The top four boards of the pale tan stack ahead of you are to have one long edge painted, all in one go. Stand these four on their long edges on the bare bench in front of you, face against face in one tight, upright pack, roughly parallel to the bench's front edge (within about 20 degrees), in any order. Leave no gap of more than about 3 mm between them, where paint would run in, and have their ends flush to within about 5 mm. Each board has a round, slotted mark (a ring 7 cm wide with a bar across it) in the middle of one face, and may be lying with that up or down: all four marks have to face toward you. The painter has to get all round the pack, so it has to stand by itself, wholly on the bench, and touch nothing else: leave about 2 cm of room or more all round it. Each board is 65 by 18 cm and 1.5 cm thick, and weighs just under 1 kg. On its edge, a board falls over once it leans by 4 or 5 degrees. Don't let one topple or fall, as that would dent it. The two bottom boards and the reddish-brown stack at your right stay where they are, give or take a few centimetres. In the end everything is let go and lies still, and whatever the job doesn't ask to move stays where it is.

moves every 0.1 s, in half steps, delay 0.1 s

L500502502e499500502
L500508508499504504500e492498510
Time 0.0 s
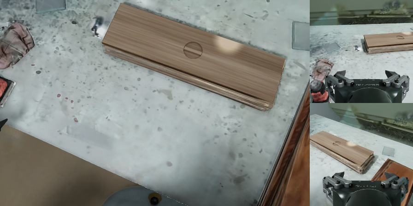C574 R622705272483559579597498523102e596669131 L395708305543560567586497448102e377672167

L502516516498506511500e482496521
L502522526500510516500e474494531
L504530534501514520500e468494540
L506534542500518525500e462492554
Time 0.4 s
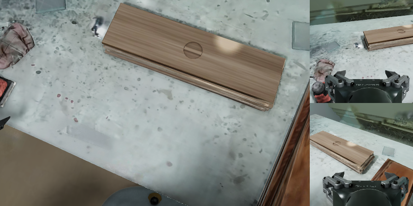C574 R622705272483559579597498523102e596669131 L395712309541565565582504444102e374671171

L508538550501520529500e458488565
L512540559502524534500e456484574
L515542564503528538500e455482587
L519540572505532540500e457478597
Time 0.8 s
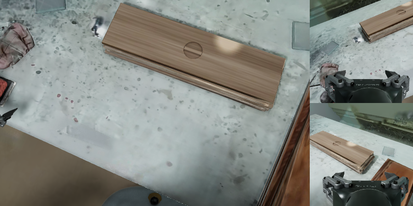C574 R622705272483559579597498523102e596669131 L397720320534573559569523431102e365668186

L524540576508536543500e461476606
L532536583509540547500e468472615
L542530589512546551500e474468625
L551524593514550552500e484464631
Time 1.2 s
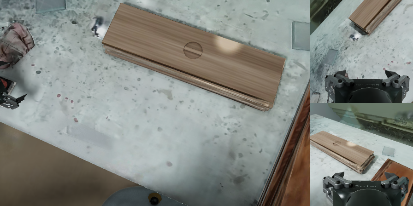C574 R622705272483559579597498523102e596669131 L402728336524579556535546419102e357662208

L563522594517552554500e495460635
L578516595521556555500e507456640
L593512591521560555500e521454639
L609510585521566555500e536454642
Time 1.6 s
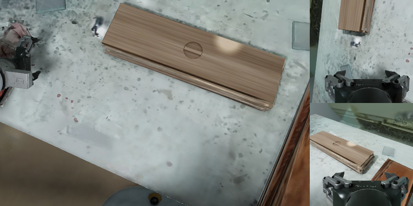C574 R622705272483559579597498523102e596669131 L415731357514579560480561424102e357653237

L624506580524570556500e550448640
L629504568526570556500e562444633
L644508554526574556500e576448628
L651510540526576556500e588448619
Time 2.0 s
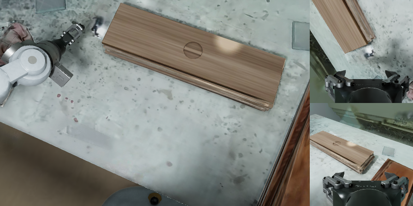C574 R622705272483559579597498523102e596669131 L442731373516573567424552461102e369643265

L656514525526576556500e600448610
L654518509525576554500e609450597
L652526493525576554500e617454585
L643530480525576554500e622458574
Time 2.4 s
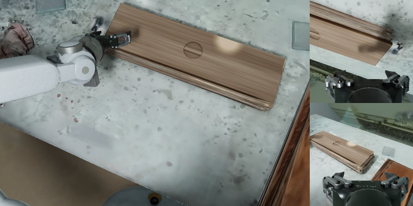C574 R622705272483559579597498523102e596669131 L476734377526568569404517520102e390633287

L633536471523574552500e623460561
L619538466522570550500e625464549
L606540461522568550500e624468536
L593540457522566548500e621472525
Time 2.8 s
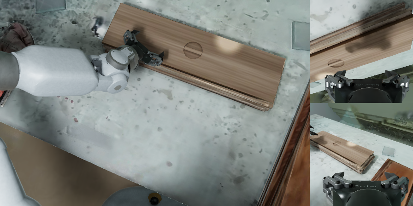C574 R622705272483559579597498523102e596669131 L504741370537568563429476567102e415625299

L581540458523562544500e617476515
L567538462522556542500e611480509
L555536462520552541500e603484500
L548530468519548537500e591486495
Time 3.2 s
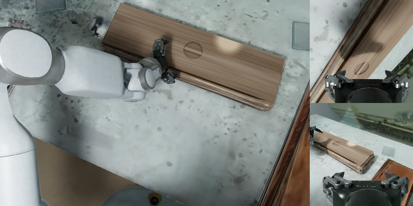C574 R622705272483559579597498523102e596669131 L521749361542571556477448582102e439621303

L537526475518542533500e583490493
L529524477517534527500e571494489
L523518482513528522500e559496490
L518514488510524518500e545496491
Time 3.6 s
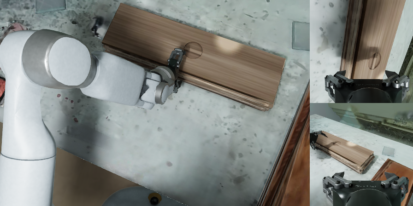C574 R622705272483559579597498523102e596669131 L529755354542574553513437577102e455619301

L511508495510516514500e531498493
L508504498506508507500e519498495
Le508498498
hold
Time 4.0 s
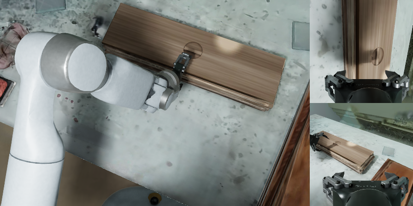C574 R622705272483559579597498523102e596669131 L531757352541575553526435572102e461619300

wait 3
L500504502
L500506502
L500510500e463524517
L500510500e452530522
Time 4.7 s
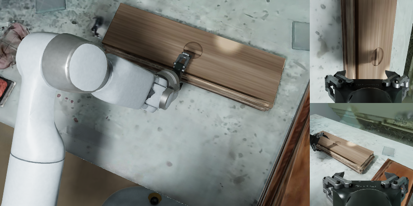C574 R622705272483559579597498523102e596669131 L532757353541574553526435571102e461620300

L499512502
L502508501
L500508502498502500500e464526513
L500510500e453534517
